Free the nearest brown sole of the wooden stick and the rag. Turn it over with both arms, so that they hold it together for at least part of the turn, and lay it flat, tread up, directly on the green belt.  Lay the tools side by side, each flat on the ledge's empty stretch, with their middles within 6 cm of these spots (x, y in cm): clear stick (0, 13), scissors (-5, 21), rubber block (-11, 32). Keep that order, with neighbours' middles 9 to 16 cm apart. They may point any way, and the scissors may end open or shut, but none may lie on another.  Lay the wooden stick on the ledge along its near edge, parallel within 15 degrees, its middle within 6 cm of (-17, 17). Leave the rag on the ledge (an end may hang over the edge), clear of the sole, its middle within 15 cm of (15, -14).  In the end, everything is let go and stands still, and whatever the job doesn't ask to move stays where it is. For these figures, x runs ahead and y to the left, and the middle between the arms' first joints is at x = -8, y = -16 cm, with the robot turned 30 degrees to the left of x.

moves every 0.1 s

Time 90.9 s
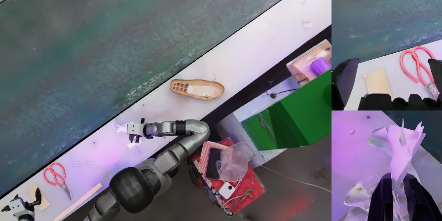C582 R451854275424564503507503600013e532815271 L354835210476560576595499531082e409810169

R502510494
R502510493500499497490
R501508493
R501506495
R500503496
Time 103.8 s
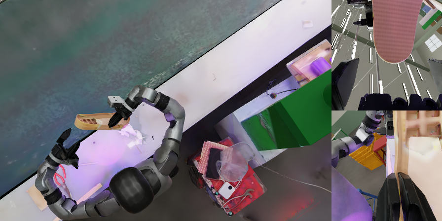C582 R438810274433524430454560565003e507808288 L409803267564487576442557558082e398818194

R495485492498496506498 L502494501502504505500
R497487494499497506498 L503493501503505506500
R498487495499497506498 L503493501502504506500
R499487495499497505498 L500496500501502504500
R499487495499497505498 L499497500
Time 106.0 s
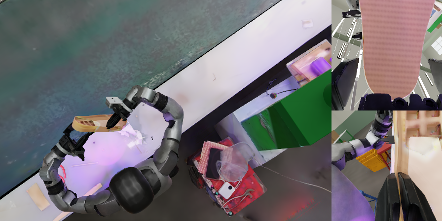C582 R437807272434520428449559563003e505808288 L418800275568490573440550562082e398819202

L508499506
L508498506
L508499506
L508499506
L507499504
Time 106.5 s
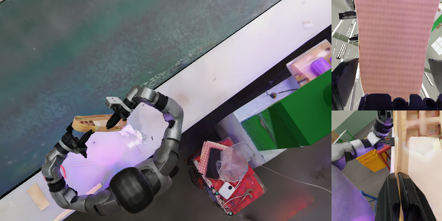C582 R437807272434520428449559563003e505808288 L420800278568490573440550562082e398820205

L505498502
L503499500
L503499500500501500464
L503499500500501500464
L502499500500501500477
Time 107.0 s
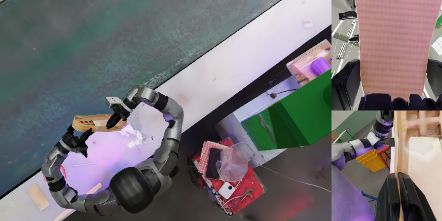C582 R437807273433520428449559563003e505808288 L421800278568490573440550563070e398819205

L502499500500501500477
L502500500500501500477
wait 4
R498499494494497502498 L500499495494498501490
R496497489488495503498 L498498490488496502490
R495496484483494504498 L497496485483495503490
R494494482481493504498 L497495483482494503490
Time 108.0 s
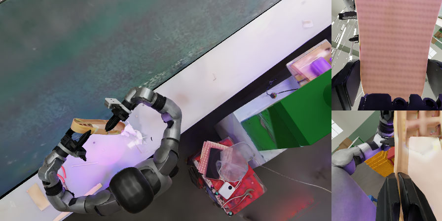C582 R436806269437507423444565551003e503812287 L420799275564504577435557551070e396814202

R495494482480493504498 L496496483481494503490
R495494482480493504498 L496496483480494503490
R495494483479493504498 L496497484479494502490
R495495483479493504498 L496499484479493501490
R495495483480493504498 L495500484479493501490
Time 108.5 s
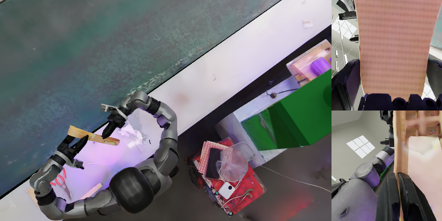C582 R434803261446477419435573523003e498820285 L418796268554532578426562526070e395800197

R494496483480493504498 L495500484479493500490
R494496483480493503498 L495501484478493500490
R495496484480493503498 L495503484478493499490
R496498489487495501498e489517486 L497505489484496497490
R496499490489496501498e489516486 L497506490485496497490
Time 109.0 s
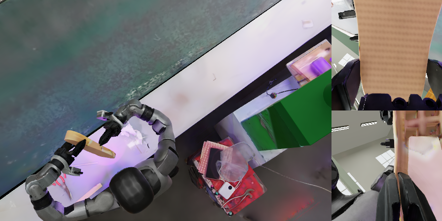C582 R432800255456452424430571496003e493829279 L415795261543554572421561502070e397789195

R497499491490497501498 L497504491486497498490
R496499490490497502498 L497503490487497499490
R497500492493498501498 L497504492489497498490
R497500493493498501498 L498504493490497498490
R497499493492498501498 L497502493490497499490
